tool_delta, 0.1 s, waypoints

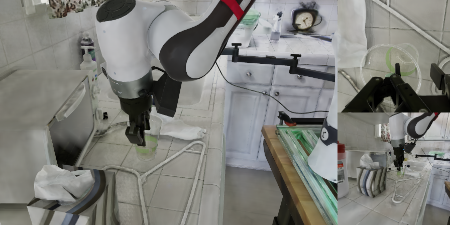R -64 381 610, 7 94 34, -17 35 -92, 51. Camera 673, 0 46 89, 100 0 0

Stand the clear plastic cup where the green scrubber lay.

R494502505501499501499
